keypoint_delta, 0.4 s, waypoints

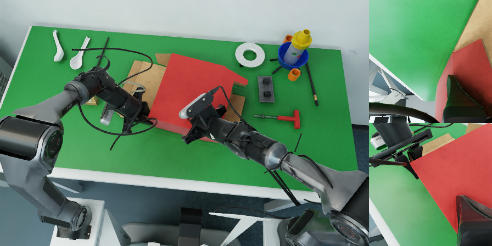R 23 722 309, -49 69 53, 74 0 68, 0. L -106 789 331, 54 84 -11, 23 -2 97, 12. Camera 861, 0 93 38, 100 0 0

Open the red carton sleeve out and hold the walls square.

R504483497508508498508508498 L501499500498500490503500514
